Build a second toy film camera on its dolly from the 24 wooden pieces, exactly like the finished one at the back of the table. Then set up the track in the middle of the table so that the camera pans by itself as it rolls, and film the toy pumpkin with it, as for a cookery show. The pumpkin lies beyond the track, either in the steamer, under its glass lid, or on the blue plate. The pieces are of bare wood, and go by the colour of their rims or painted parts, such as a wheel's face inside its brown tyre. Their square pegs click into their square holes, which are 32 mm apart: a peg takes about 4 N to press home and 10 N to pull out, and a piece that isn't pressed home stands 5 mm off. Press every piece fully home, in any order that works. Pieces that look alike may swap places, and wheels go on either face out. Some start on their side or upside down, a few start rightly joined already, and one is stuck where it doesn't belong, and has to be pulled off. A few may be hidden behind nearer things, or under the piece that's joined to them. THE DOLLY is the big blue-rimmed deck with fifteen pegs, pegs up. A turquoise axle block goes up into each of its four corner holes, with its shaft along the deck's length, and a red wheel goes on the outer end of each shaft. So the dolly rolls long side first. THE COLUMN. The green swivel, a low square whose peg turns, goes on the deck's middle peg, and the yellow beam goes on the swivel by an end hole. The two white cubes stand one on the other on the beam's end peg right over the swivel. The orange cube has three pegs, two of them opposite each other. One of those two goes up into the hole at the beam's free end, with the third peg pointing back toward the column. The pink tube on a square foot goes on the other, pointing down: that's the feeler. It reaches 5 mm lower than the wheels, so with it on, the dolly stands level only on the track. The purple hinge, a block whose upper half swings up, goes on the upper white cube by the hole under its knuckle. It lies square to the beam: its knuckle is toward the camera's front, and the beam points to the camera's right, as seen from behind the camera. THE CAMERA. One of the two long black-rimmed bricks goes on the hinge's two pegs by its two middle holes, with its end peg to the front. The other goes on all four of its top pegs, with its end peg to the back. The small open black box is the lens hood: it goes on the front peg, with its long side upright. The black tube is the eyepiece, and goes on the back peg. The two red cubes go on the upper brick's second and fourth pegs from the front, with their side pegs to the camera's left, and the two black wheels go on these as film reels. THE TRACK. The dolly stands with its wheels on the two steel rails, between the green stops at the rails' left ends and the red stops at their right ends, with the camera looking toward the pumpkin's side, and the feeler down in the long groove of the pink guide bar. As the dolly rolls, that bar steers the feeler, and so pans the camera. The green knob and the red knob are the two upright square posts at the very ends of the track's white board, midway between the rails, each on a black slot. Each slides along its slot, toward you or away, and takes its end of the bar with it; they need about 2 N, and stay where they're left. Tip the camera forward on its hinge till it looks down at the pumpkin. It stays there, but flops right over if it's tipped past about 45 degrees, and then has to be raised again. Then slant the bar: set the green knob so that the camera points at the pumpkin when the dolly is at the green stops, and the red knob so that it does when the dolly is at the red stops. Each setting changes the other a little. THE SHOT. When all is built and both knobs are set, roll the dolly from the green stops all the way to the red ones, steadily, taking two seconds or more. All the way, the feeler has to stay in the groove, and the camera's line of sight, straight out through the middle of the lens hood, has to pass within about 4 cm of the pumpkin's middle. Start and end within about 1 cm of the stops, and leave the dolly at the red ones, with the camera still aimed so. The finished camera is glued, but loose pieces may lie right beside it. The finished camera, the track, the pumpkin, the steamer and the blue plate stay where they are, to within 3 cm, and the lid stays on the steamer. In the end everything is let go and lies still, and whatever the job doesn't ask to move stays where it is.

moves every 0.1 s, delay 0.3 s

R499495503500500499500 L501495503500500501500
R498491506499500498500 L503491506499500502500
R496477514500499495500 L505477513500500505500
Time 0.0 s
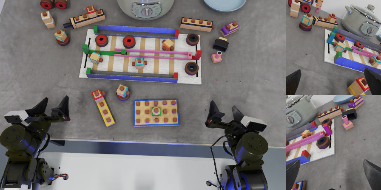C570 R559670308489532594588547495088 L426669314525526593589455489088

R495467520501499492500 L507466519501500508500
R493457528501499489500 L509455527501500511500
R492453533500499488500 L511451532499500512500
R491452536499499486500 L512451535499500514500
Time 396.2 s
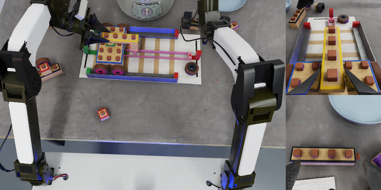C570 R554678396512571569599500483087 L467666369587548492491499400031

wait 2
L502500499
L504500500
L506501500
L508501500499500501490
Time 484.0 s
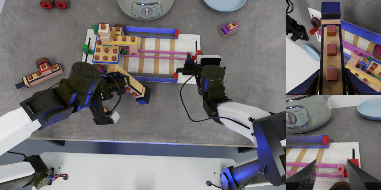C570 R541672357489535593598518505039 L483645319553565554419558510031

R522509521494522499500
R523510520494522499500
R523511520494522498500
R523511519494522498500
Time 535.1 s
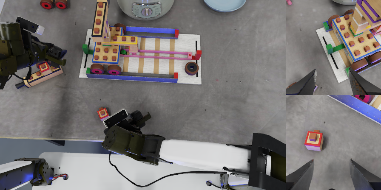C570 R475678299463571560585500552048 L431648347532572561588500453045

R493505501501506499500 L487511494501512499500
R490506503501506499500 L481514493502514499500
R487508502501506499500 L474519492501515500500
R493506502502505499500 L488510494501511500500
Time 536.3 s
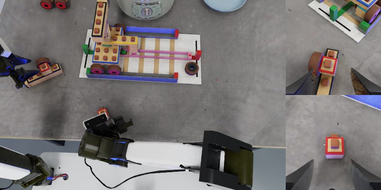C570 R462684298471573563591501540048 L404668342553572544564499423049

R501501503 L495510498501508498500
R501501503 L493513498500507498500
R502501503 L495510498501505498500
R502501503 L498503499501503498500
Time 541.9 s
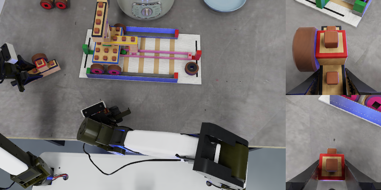C570 R460683307471571564591499541031 L402683344564571531545498411031

R499498499 L498496502
R500498499 L498496502
R500498498 L499497502
R500499498 L499497502
R499498499 L499497502
R499498499 L499497502
R500498498 L499497502
R500499498 L499497502
L499497502
R500499498 L499497502
R500499498 L499497502
R500498499 L499498502
R500498499 L499499502
R500499498
R500499498
R500498499
R499498499
R500499498
R500499498
R499498499
R502498500498501501490 L503496501500499500490
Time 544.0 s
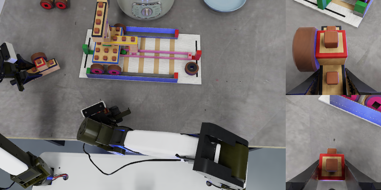C570 R460683307471571564591499541031 L402682345563571531545499411031

R504498502496503502490 L506493502500497500490
R510496506493506504490 L511487504500494499490
R513494509491508506490 L516484505499492499490
R517493511489511508490 L520479508499489499490
R520495511486512509490 L521476509499487499490
R522495511485513509490 L521476510499485499490
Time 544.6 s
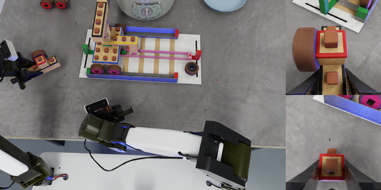C570 R463683309473573563593504536031 L404678346562571535549500413031

R522495511485513509490 L520477510499484500490
R522495510484513509490 L519476511499484500490
R522495510484513510490 L518475512499484500490
R521495510485513510490 L518475512499484500490
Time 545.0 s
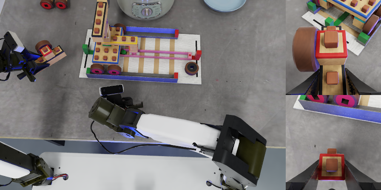C570 R470680314474579555596519518031 L414669348557569543561500421031

R520494510485513510490 L518475512499484501490
R521495510485513509490 L517473513500483501490
R521495510485512509490 L516471515501483501490
R520494510485512510490 L516471515502483500490
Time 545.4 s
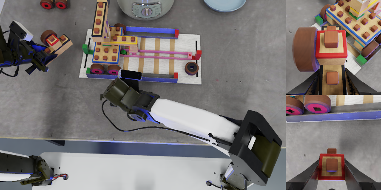C570 R479678320473585546594532496031 L423659351550570551573498432031

R520494510485513510490 L516471514502483500490
R519495510485513510490 L516470514502482501490
R519495510485513510490 L515469514502482501490
R519495510485512510490 L515470513501482501490
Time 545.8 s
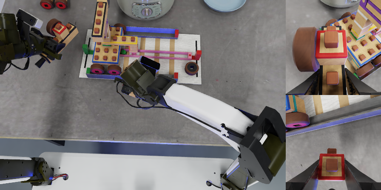C570 R488677325470589535587541473031 L432650355540571558584497445031

R519495510485512510490 L514472513501482500490
R519497510485513510490 L515473513501482500490
R519498509484513509490 L514472513501482501490
R519499509484512509490 L514472512501482501490
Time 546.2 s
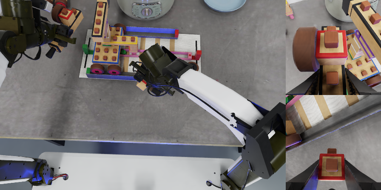C570 R496675330464590526575544451031 L440639359529571565592498461031

R519499509485512510490 L513474511501482501490
R519499509485513510490 L510482510502484501490
R519499510485513510490 L507489509502486501490
R518499510485513510490 L502497508502489501490
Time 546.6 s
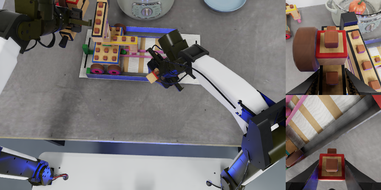C570 R504675335457589517559542431031 L449629362518571568597498477031

R519499509484513510490 L499501507502492501490
R518499509484512510490 L496503506503494501490
R518500509484512510490 L495503505503495501490
R518500509484513511490 L495500505504496502490
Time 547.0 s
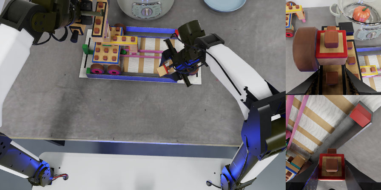C570 R513675341449585511540534415031 L454626364510572569599498488031

R518500508484513511490 L495495505504496501490
R517499509485513511490 L495493505505496501490
R516499508485512510490 L496493504504496501490
R509499504489508507490 L496493504504497501490
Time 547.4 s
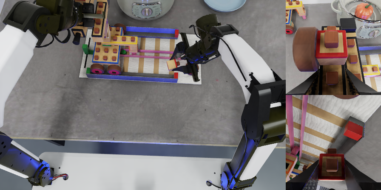C570 R521676346440580506520522405031 L454629364509573568599498490031

R506502501491506506490 L495493504504497502490
R505503501492506506490 L495493504504497502490
R506504502492506506490 L495493504504497502490
R504504501494504505490 L495493504504497502490
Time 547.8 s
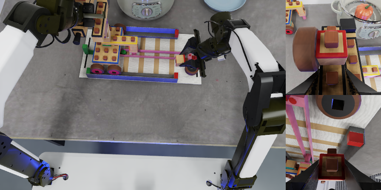C570 R528677350434575504505510401031 L454629364509573568599497490031

R500504499496502504490 L495493504504497502490
R499504499497501503490 L497494504503497501490
R499504499497501503490 L498496502
R499505498497501503490 L499498501
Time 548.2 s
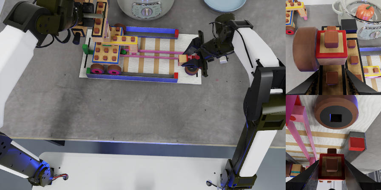C570 R530679352431572504499504400031 L454629365507572569600499491031

R499505497498501502490
R498503497498501502490
R498500498
R498499498
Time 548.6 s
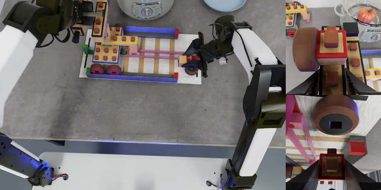C570 R531682352430571503498502400031 L453628365506571570600499492031

R498499497
R498499497
R498499497
R498498497
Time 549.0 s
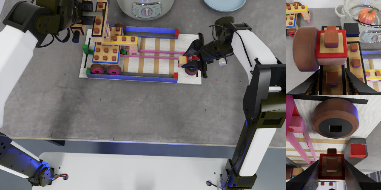C570 R531682352430571504497502400031 L453628365506571571600499493031

R498498497
R498499497
R498499497
R498498497
R498498497
R498499497
R498499497
R498499497
R498498497
R498498497
R498499497
R498499498
R498499498
R498498498
R498498498
R498498498
R498499498
R498498498
R499499498
R499499498
R499499498 L503500500
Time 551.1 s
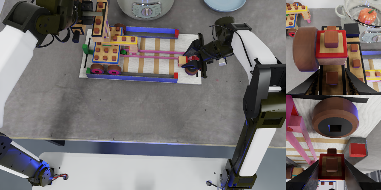C570 R531682352429571504497502400031 L453628365506570571600499493031

R499499498 L505499500
R499499498 L509499500
L512500500
L515502499
L514502499500499500490
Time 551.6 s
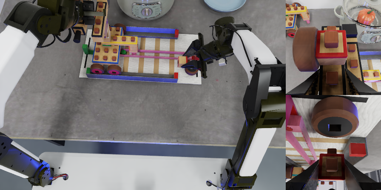C570 R530682352429570504497502400031 L454627365506570571600499493031

L510502499
L507502500
L507502501
L508502501
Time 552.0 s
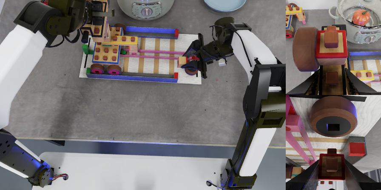C570 R530682352429570503497501400031 L460627364506570571600499493031

L506501501
L504503501
L503505501
L502506501
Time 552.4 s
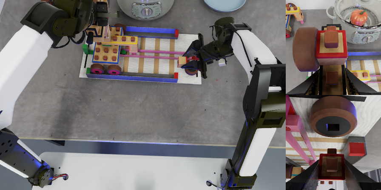C570 R530682352429570503497501400031 L463628364506569572600499493031

L501507501
L500506501
L500503501
L500503500
